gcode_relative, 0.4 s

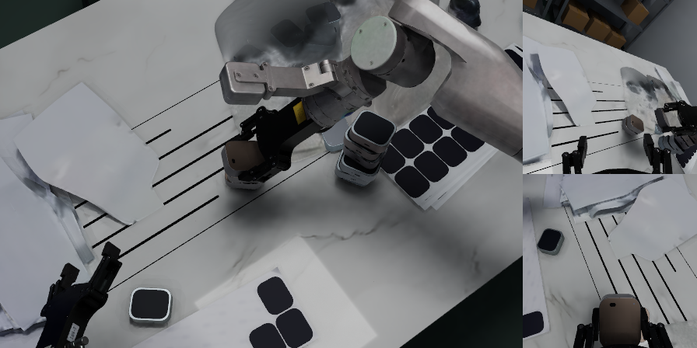R 499 -105 136, 22 64 -74, 96 -29 3, 47. L 443 137 176, 76 -55 -33, -26 -74 63, 70. Camera 155 65 864, 38 -21 -90, -49 -87 0

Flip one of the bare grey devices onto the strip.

T1 G91 G1 X-26.0 Y7.7 Z37.4 A14.2 B-7.5 C4.2 S1.3
T2 G91 G1 X-6.4 Y-29.4 Z21.8 A-14.8 B-0.1 C-2.0 S70.0
